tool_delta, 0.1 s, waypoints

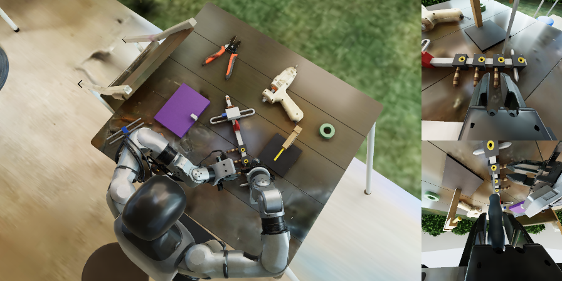R 122 1077 255, -2 81 59, -100 0 -3, 27. L 76 1205 257, 81 55 20, 24 0 -97, 18. Camera 1237, -1 96 29, 100 1 0

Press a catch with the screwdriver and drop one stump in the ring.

R500500500499500501473 L500501500499500501499
